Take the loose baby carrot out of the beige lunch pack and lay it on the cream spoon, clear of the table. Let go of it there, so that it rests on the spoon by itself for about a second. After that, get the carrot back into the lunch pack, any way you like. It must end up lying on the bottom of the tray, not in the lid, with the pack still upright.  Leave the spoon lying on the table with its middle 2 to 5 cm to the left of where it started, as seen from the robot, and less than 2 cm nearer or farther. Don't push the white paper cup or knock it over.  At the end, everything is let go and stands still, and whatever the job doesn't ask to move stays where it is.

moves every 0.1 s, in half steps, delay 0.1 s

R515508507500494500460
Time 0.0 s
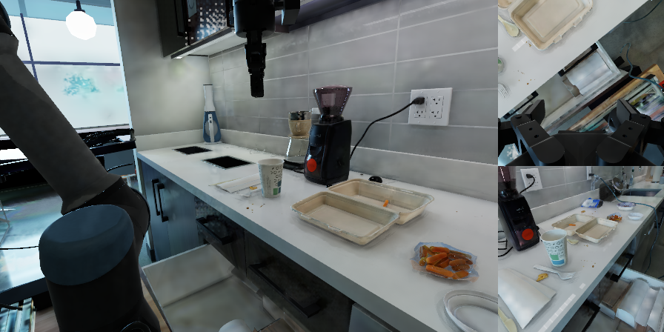C514 R501502385501600498493498400085

R532518514500488500460
R566536530502476499460
R586550540502470499471
R602562549502462499485
R604566551500460500500
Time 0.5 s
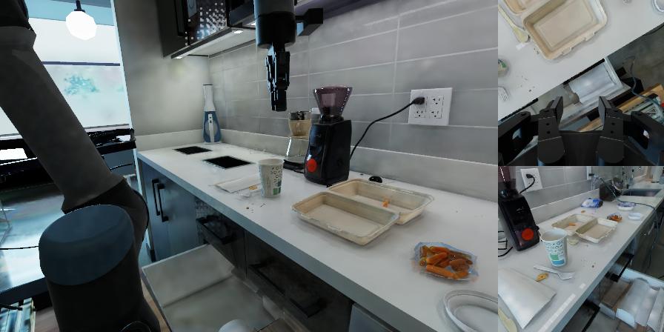C514 R516509392502600499511499401040

R609566553502458499500
R609564553502460499500
R609564553501460497500
R609564553501460497500
R610564555502458499500
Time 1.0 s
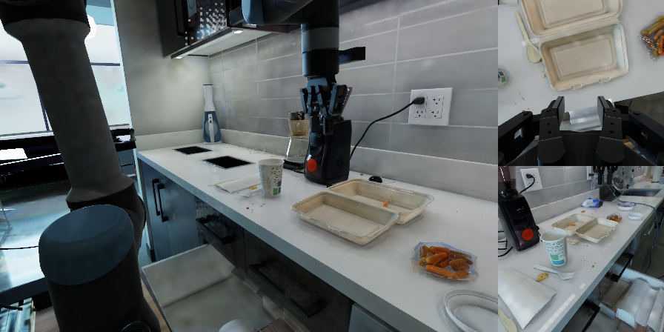C514 R542524403504600501542499409040

R609564553502460499500
R609566553502460499500
R609568553501460497500
R608572554502458499500
R603574553502458499500
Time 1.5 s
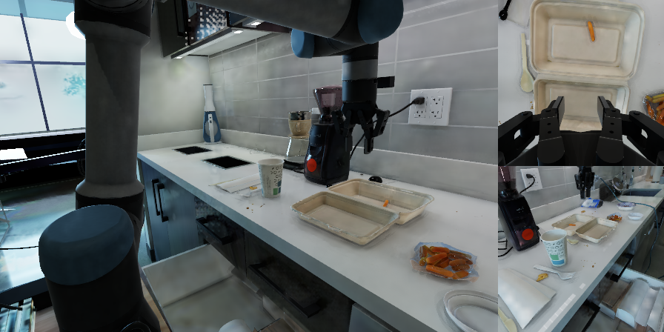C514 R567538415505600504569500427040

R597584549502464499500
R594590546502472499500
R577594539500484500500
R565594535500494500500
R538578523
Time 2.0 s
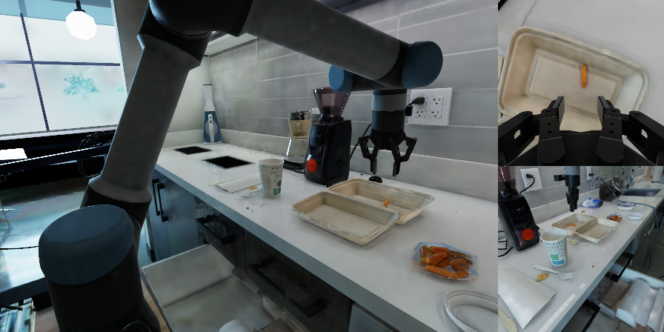C514 R588558424504600505581500442040

R524560515
R506538506
R504530505
R499518503
R497512503
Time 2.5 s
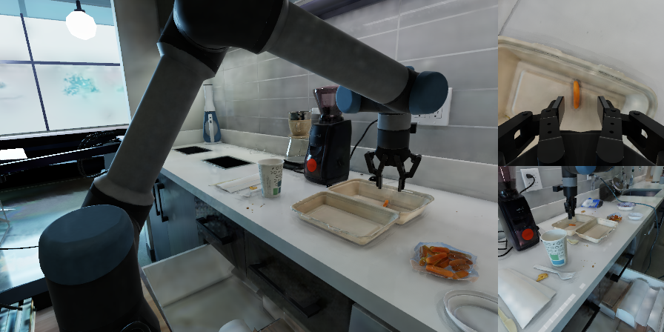C514 R591566426505600506581499441040

R494506502
R494506502
R496506501
R496504501
R498504501
hold
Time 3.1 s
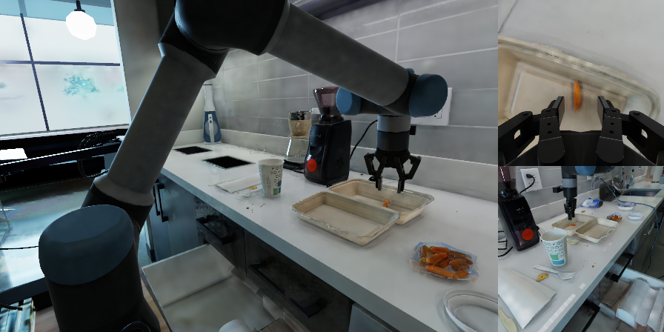C514 R591567426504600505581500441040

hold
hold
hold
R496516501501500502482
R495530504501500502482
R493540505500500500483
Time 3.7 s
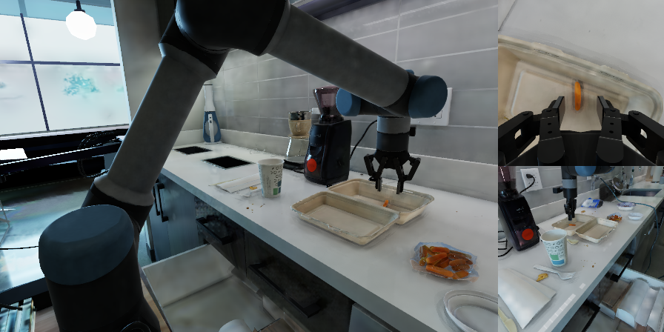C514 R590569426504600506581500441025

R495536504
R496530501
R499522498
R499516498
R499512498
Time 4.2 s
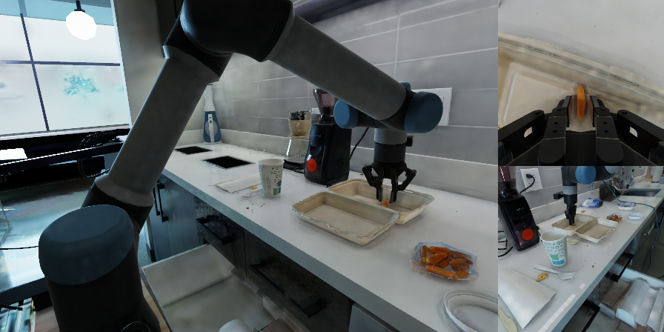C514 R590575427504600506581500442022

R499508498
R499506498
R499504498
hold
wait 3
R500502500500500500478
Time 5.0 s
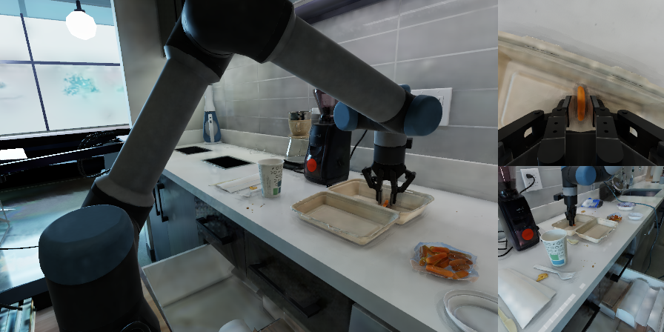C514 R590576427504600506581500442022

R500502500500500500478
R502502499500500500479
R500500500500500500492
R500500500500500500491
R500500500500500500491
R496482499500518500491
R490462501500536500491
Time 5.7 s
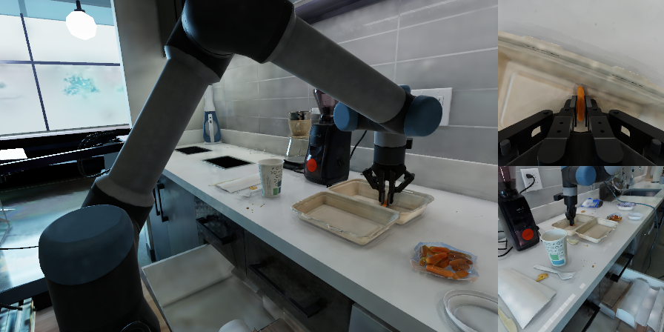C514 R590576427504600506580500440008

R467444507500562500491
R446438515500574500491
R428440519500584500491
R422448521500584500491
R417458523499582498491
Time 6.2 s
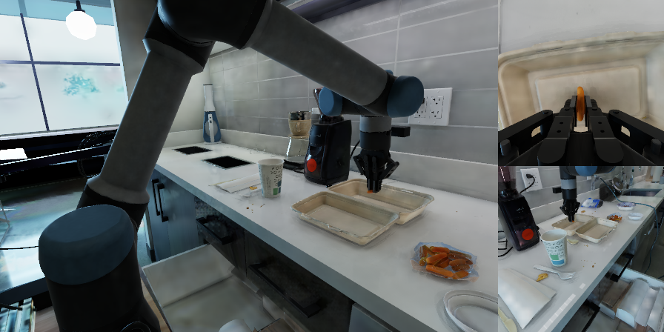C514 R578565429505600502534500406008

R415464523499582498491
R412472522499582498491
R412476522502584499491
R410484523500584500491
R410490523499584498491
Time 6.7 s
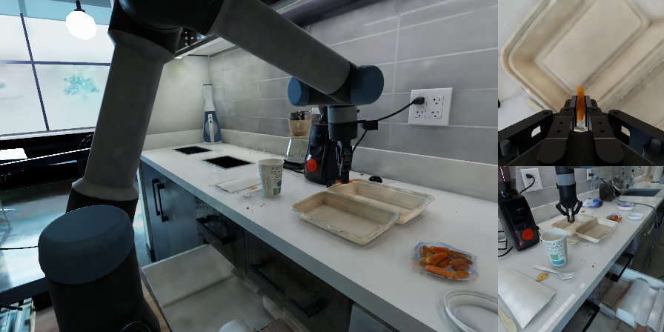C514 R558560434506600498469500405008

R410498523499582498491
R410504521501582497491
R428508519502556499491
R445512513500530500491
R471512508500506500491
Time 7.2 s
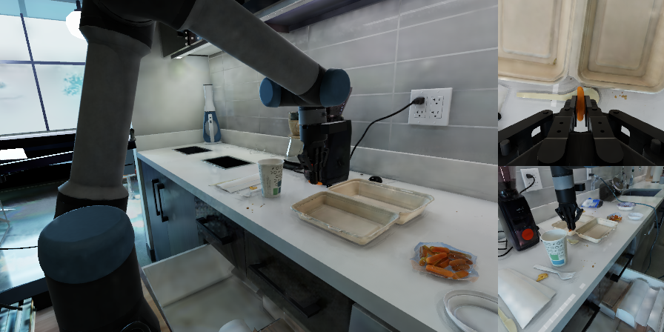C514 R541563438504600494426499433008

R482512504
R497502503
R499498503
R499496503
hold
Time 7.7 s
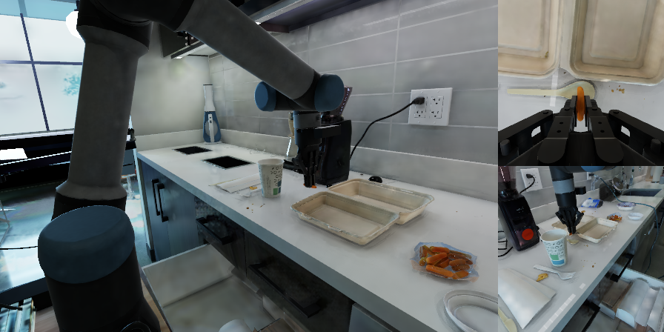C514 R539564439504600495425499434008

hold
R500496500
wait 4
R503516501
R503536501
R506546498
R504546494
R506534494
R502528495
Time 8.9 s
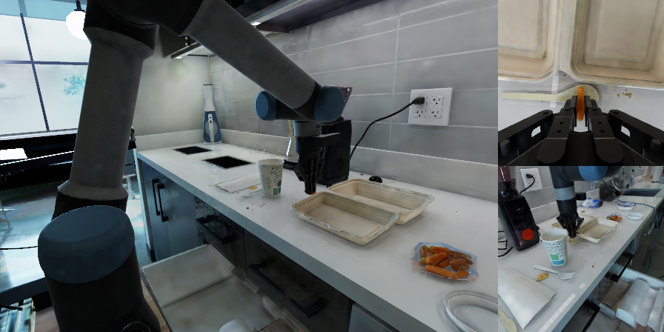C514 R540572439504600495425500433008

R502518495
R501518496
R501512497
R501510497
R501506497
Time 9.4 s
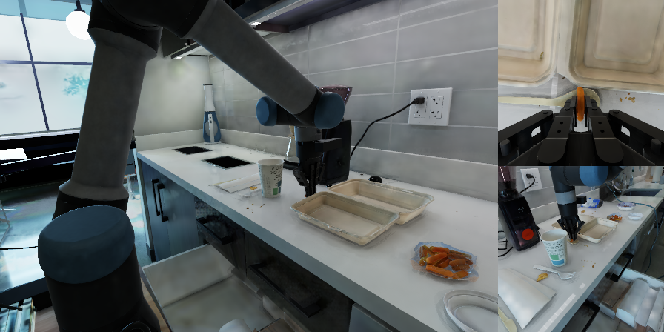C514 R540574438504600495425500433008

R501506497
R501506497
R501504497
hold
hold
R500502500499500498514
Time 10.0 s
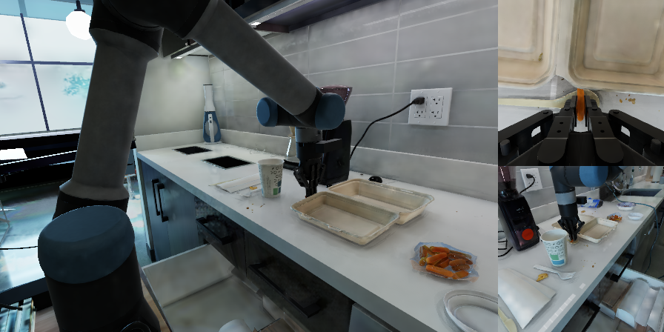C514 R540574438504600495425499433008

R500500500499500498507
R500500500500500500507
R498498501
R499490503
R501482502
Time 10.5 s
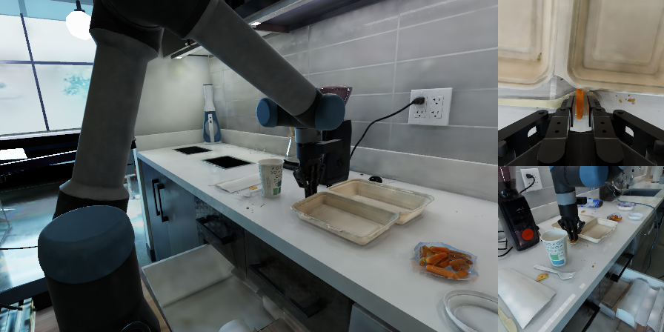C514 R540574438504600495425499434016

R501478502
R501480502
R501486502
R501490502
R501492504
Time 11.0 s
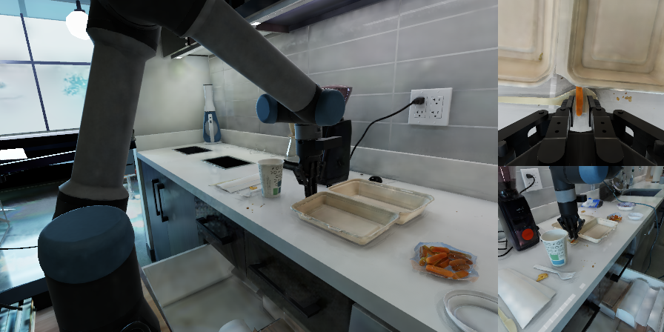C514 R540572438503600494425499434016

R501492504
R501494502
R500496500
hold
hold
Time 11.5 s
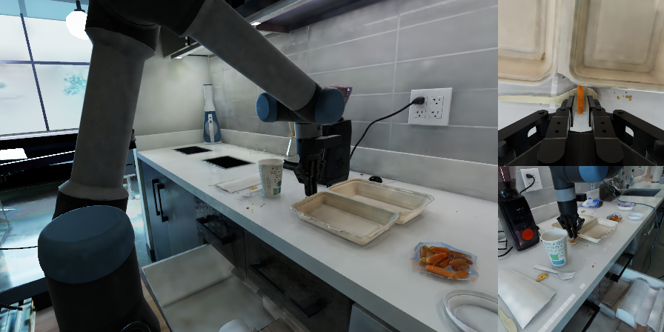C514 R540571438504600495425500434016

hold
R500508500
R500516500
R500520500
R500520500
R499516498
R499516498
R497512497
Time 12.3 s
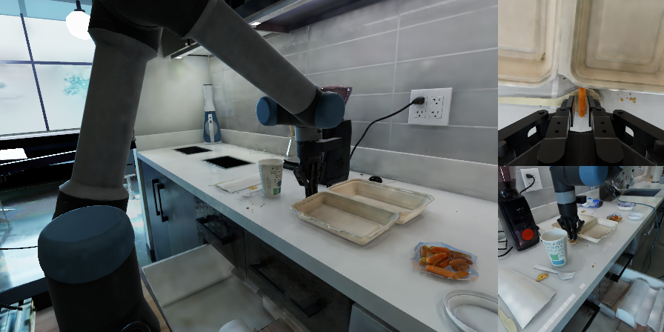C514 R540573439505600495425500433016

R497512499
R497510497
R499508498
R499508498
R499506498
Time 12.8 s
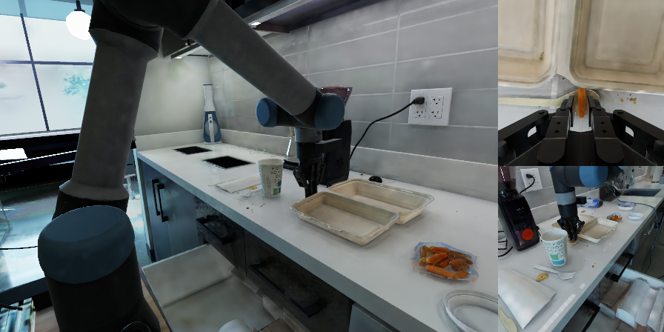C514 R540574438504600495425500433016

R499506498
hold
hold
hold
hold
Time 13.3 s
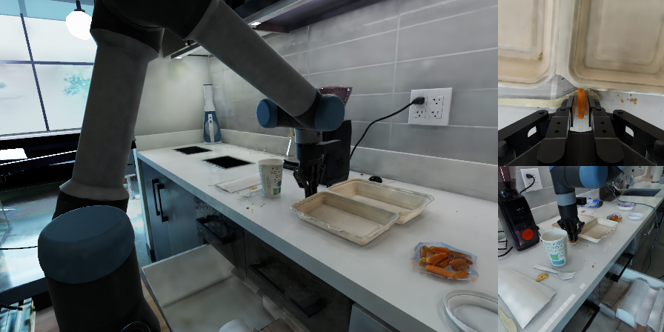C514 R540575438504600495425500433016

R499502498500500500484
R500502500500500500484
R500500500500500500485
R500500500500500500492
R500500500500500500492
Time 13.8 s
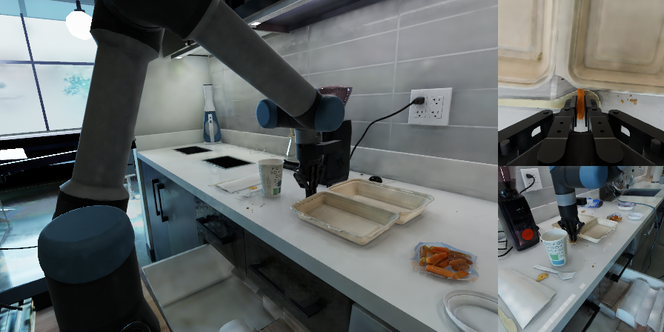C514 R540575438504600495425500433008

R500500500500500500492
R499478503500498500492
R496456506500494500492
R508424506500486500492
R523408505502482499492
R568424493503458501492
R600450482503438503492
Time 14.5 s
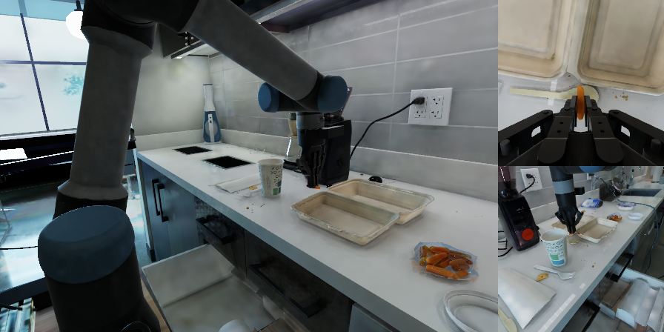C514 R544562438504600495434499425008

R630484472504418505492
R637500469505416507492
R627532471505422507492
R614552475504432505492
R575562484503460503492
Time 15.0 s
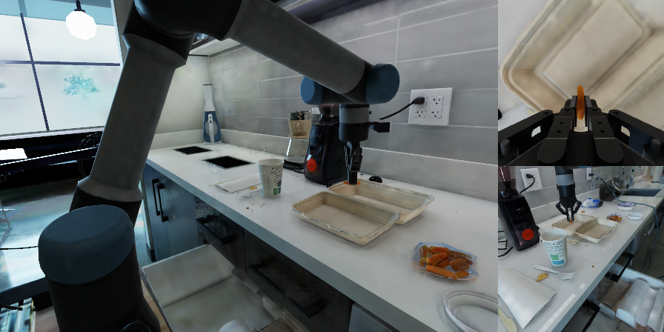C514 R572565431500600499490499400008

R550558491502484499492
R522542497
R515530499
R506518500
R504514501
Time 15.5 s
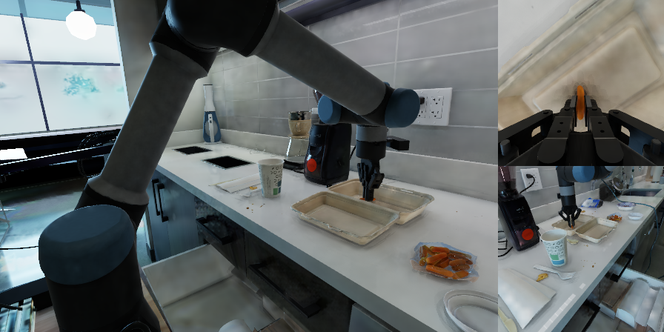C514 R579575430501600500497500400008

R502508499
hold
hold
hold
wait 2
R500500500501500502514
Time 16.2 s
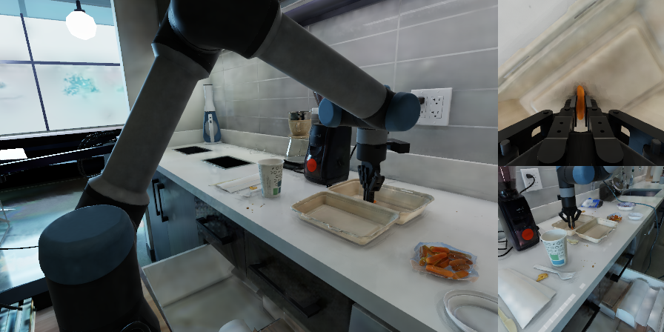C514 R579576430501600500497500400008

R500498500501500502510
R502498499500500500510
R503496501
R503476501
R499456503
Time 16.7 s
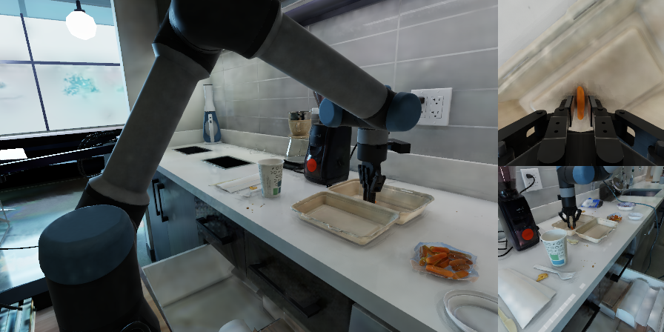C514 R579575430500600500497500400018

R488424508500498500500
R476404515500496500500
R445416532492466496500
R421442547487440494500
R400472558482418491500
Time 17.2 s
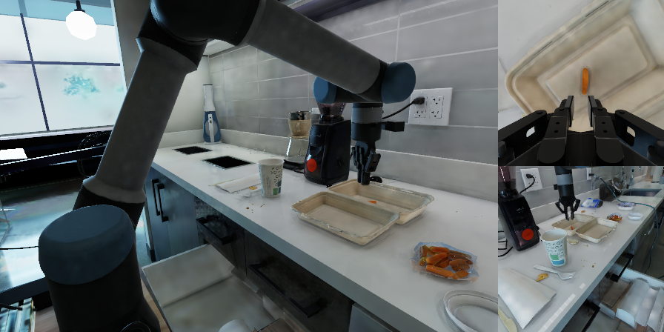C514 R571561434502600496515496401018

R396482560483418493500
R399498556483422493500
R406508552483426493500
R432524536490456495500
R457532523495480498500
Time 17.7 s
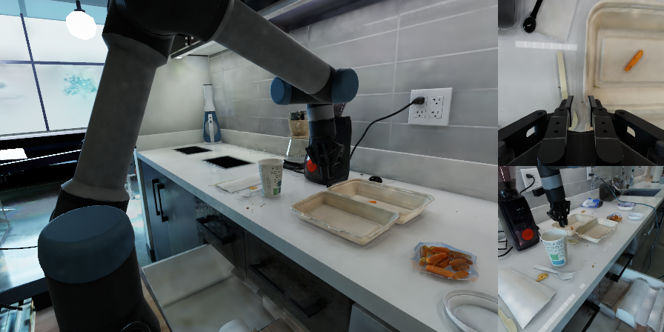C514 R550562446511598487566482427018

R482528510
R487522506
R494510502
R494506502
R496500501
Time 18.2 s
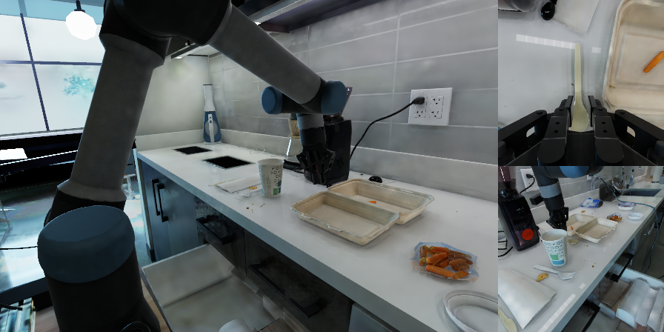C514 R548566447512598487566482427018

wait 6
R502516499
R506534498
R506544498
R506540498
R504530499
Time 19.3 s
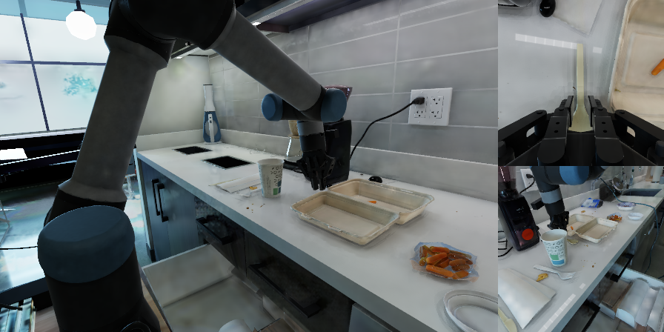C514 R548572447512598487566482427018

R503524497
R503516497
R503512497
R503508497
R503506497
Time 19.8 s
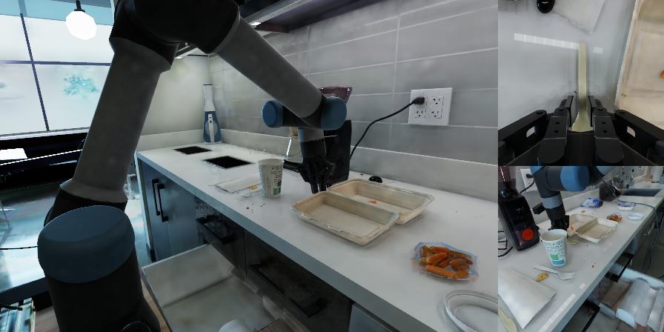C514 R548575447512598487566482427018

R503504497
R503502497
R503502497
hold
hold
hold
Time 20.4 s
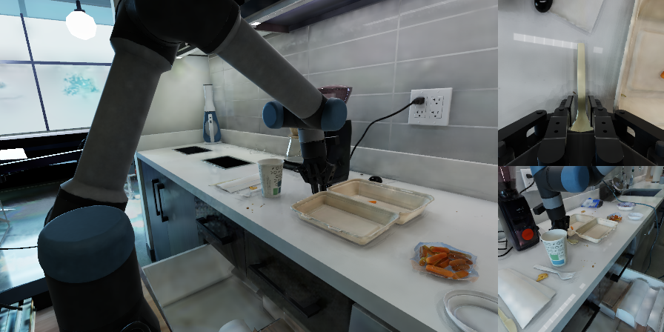C514 R548576447512598487566482427018

hold
R500502500500500500482
R500502500500500500482
R500502500500500500483
R500500500501500502489
R500500500501500502489
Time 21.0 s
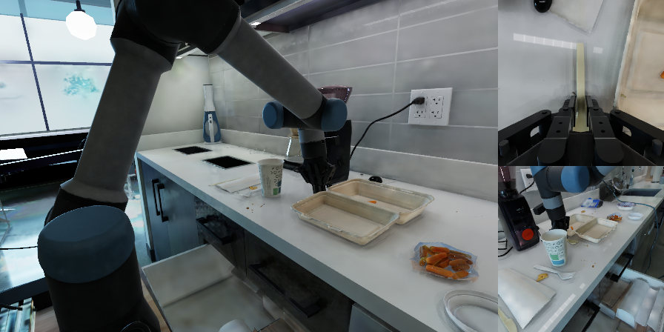C514 R548576447512598487566482427011

R498500501500500500489
hold
R491492511
R482482521
R475484532
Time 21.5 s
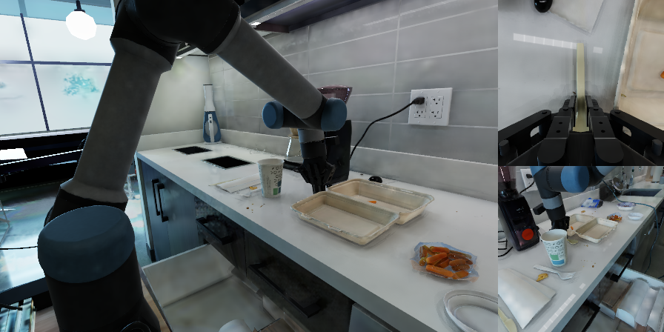C514 R547575448512598486566482427011

R475490536
R481498530
R486502522
R492504513
R495506510
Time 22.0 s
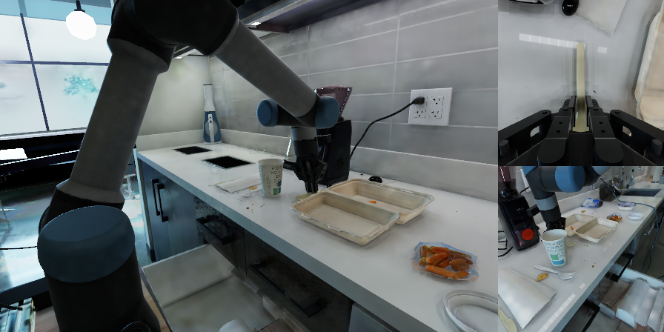C514 R543575453512598486566482427011

R498502507
R498500505
R497498503
R497498503
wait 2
R499498503501500502514
R499498503501500502509
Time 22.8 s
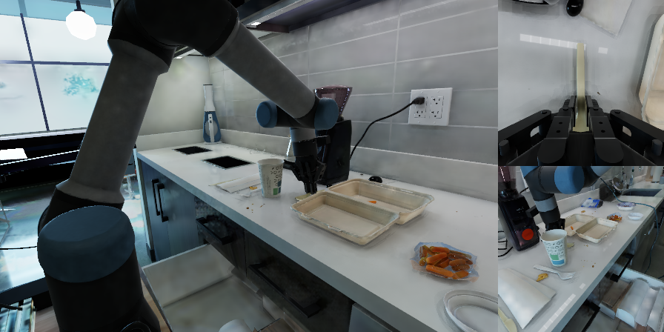C514 R543576454512598487566482427011

R501496502500500500509
hold
R500480500503500501500
R499462503506500504500
R503424501511500509500
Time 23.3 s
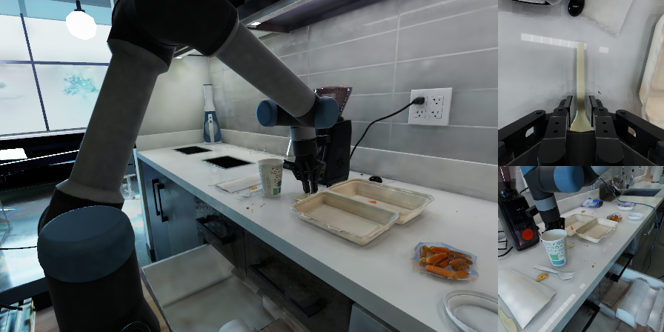C514 R543573454510599488566484427020

R506398500514502510500
R513388494515502512540
R514394493514500510540
R516420492511500507540
R513438494508500506540
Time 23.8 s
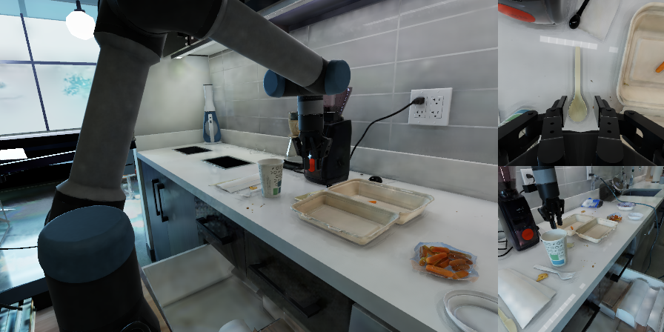C514 R544553453501600498567497426044

R509460495505500502540
R507468495503500503530
R506480498502500499518
R506488498502502499507
R504494499
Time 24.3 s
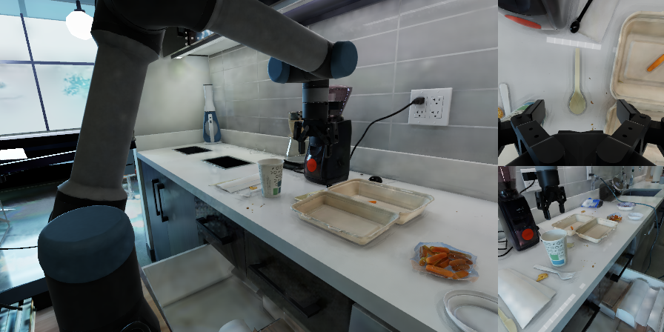C514 R545548453500600500567500426085

R501494497
R501494497
R501494497
hold
hold
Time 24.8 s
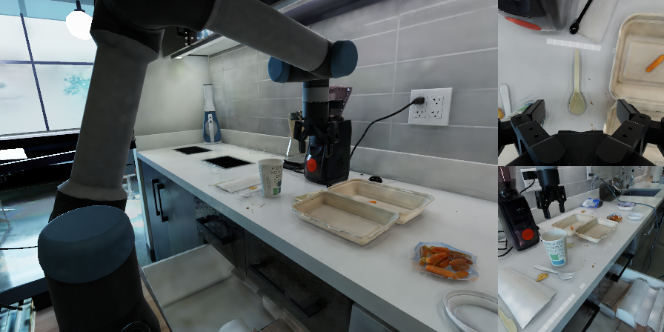C514 R546547453500600500566500425085

hold
hold
hold
hold
hold
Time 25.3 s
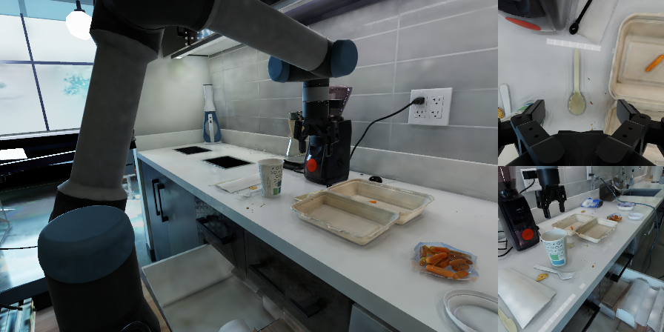C514 R546547453500600500566500425085

hold
hold
hold
hold
hold
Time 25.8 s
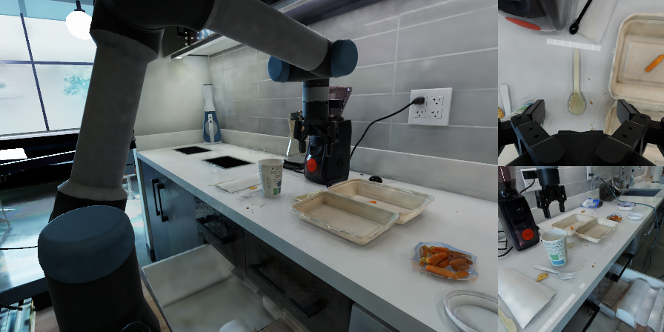C514 R546547453500600500566500425085

hold
hold
hold
hold
hold
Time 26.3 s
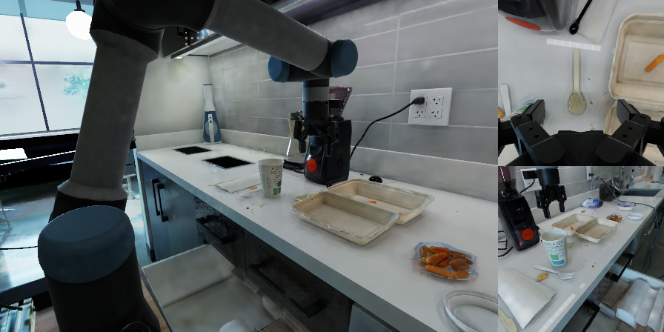C514 R546547453500600500566500425085

done
